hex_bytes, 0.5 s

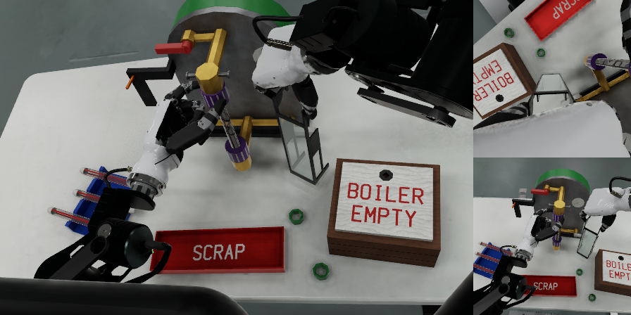R -30 506 426, -8 99 -9, -76 0 66, 52, tips -42 115 190, -42 183 204, -49 122 151, -69 128 142, -89 134 133. L -143 490 457, 82 -41 41, -42 7 91, 36, tips 37 93 198, 40 163 210, 44 111 154, 66 116 149, 87 119 142. Camera 714, -18 81 56, 98 22 0

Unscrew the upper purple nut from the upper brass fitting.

6EB7C77AF7CC7FD97F9E9800800800800800800800800800800800800800800800800800800800800800C86800800800800800800800800800800800800800800800
